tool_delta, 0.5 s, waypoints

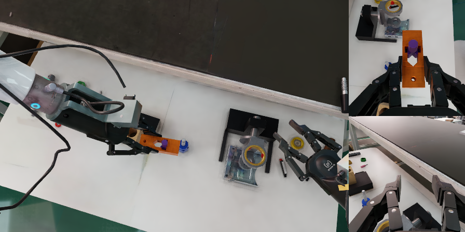R 269 645 204, -58 17 80, 80 -6 60, 47. L -46 624 167, 68 72 -13, -17 -2 -99, 32. Camera 931, 0 94 35, 100 0 0

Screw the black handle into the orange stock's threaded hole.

R467584459455512506501 L484529490492503511468
